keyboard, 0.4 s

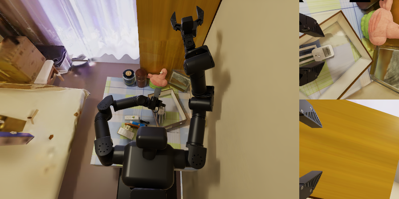R 200 536 819, -5 -13 99, 96 -27 2, 108. L 108 1270 604, 21 91 35, 93 -7 -37, 68. Camera 1429, 2 89 45, 100 -2 0

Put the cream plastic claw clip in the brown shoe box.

L> a78 f17 s50 k1 e25 j2 x5
